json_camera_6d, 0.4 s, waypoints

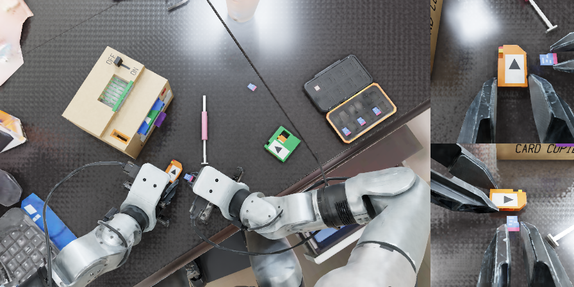R -40 67 698, -74 -29 61, 48 -86 17, 9. L -90 69 705, 37 -47 80, 87 48 -13, 25. Camera 720, -1 -20 -98
{"right": {"position": [-0.040, 0.067, 0.698], "rotation": [-0.474, -0.419, -0.775, 0.482, -0.860, 0.169], "gripper": 0.009}, "left": {"position": [-0.090, 0.069, 0.705], "rotation": [0.324, -0.741, -0.588, 0.869, 0.479, -0.125], "gripper": 0.025}}

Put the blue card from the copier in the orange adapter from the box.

{"right": {"position": [-0.045, 0.069, 0.701], "rotation": [-0.470, -0.431, -0.771, 0.489, -0.854, 0.179], "gripper": 0.000}, "left": {"position": [-0.089, 0.069, 0.704], "rotation": [0.324, -0.740, -0.590, 0.868, 0.480, -0.126], "gripper": 0.000}}
